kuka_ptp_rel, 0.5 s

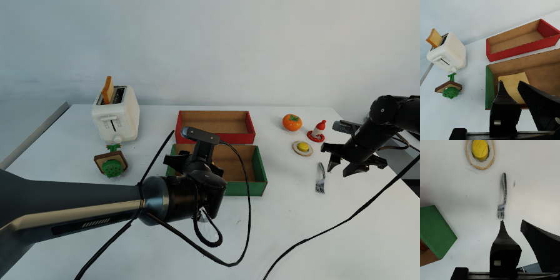R joints -10 96 -70 0 62 13, 333 -357 103, 9 -3 -100, -42 -91 -1, 35. L joints -58 100 -60 72 58 -93, 341 71 140, 81 17 -55, -3 -94 -34, 33. Camera 15 32 512, 73 -2 -68, -1 -100 2

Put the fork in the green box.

L: PTP_REL {A1 2.37, A2 -3.41, A3 -1.63, A4 -2.08, A5 -0.14, A6 12.85}
L: GRIP(38.2)
